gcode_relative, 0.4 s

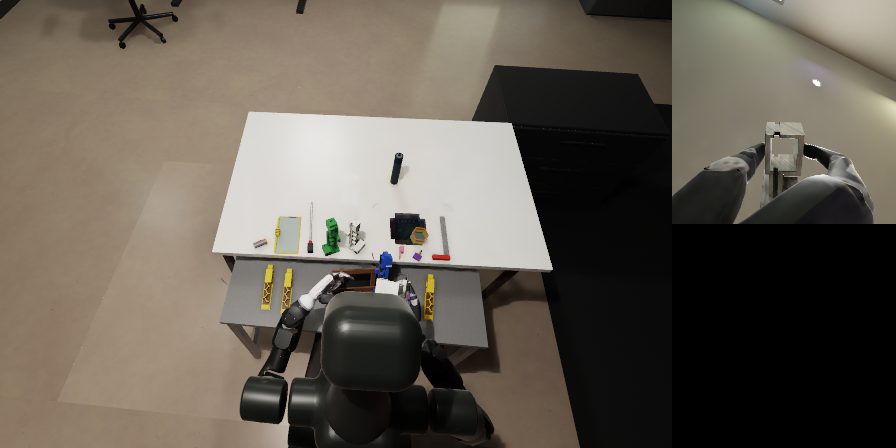R 337 -135 260, 85 -5 53, 27 90 -34, 30, tips -10 84 173, -11 134 186, -17 88 124, -37 96 123, -56 103 119. L 342 23 208, -20 -96 21, 88 -8 47, 50, tips -11 86 167, -12 158 169, 6 108 114, 22 106 114, 43 109 112. Camera -90 49 1281, 53 3 -85, 6 -100 1

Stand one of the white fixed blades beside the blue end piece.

T1 G91 G1 X-9.4 Y2.2 Z0.4 A4.8 B2.7 C1.6 S0.0
T2 G91 G1 X0.0 Y0.0 Z0.0 A0.0 B0.0 C0.0 S55.5
